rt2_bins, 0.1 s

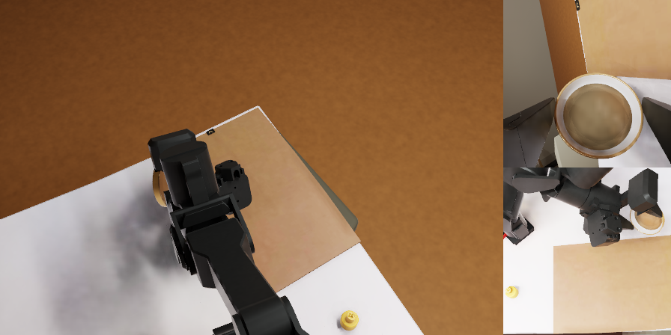R 223 195 69, 58 53 -61, -51 -35 -79, 73. Camera -182 -59 856, 50 16 -85, 31 -95 0

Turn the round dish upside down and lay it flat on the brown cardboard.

0 134 120 128 147 145 101 45
